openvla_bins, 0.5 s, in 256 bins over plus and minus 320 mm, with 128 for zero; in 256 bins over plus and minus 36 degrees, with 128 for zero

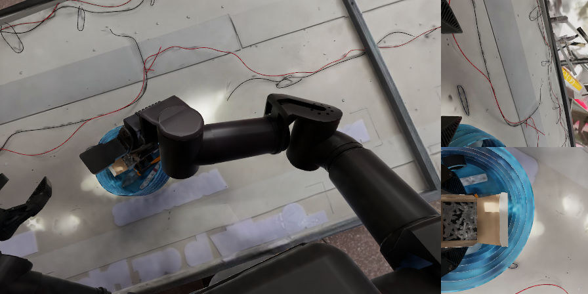R -253 26 670, -45 28 85, -57 -82 -3, 57. L -480 67 594, 6 -71 71, 100 7 -1, 103. Camera 755, 0 -15 -99

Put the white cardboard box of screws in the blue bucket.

128 128 128 128 128 128 179 128 128 128 128 128 128 255
